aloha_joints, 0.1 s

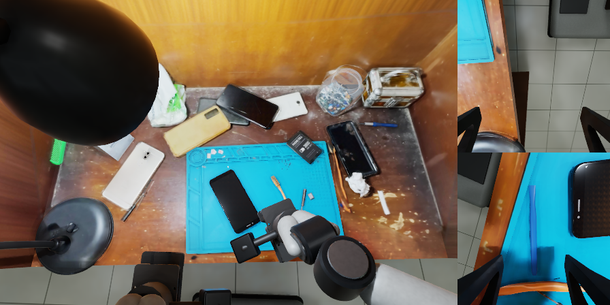R joints -50 30 -73 -100 -21 36 -68, 415 -28 42, -3 7 -100, 92 40 0, 57. L joints -54 74 -74 -142 -7 58 -58, 305 180 135, 0 0 -100, -100 1 0, 89. Camera 373 69 635, 37 2 -93, 2 -100 -1
[-0.940, 1.291, -1.287, -2.484, -0.120, 1.011, -1.018, 0.99, -0.879, 0.520, -1.274, -1.742, -0.358, 0.626, -1.180, 0.63]

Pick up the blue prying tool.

[-0.940, 1.291, -1.287, -2.484, -0.120, 1.011, -1.018, 0.99, -0.873, 0.518, -1.272, -1.730, -0.365, 0.608, -1.177, 0.59]
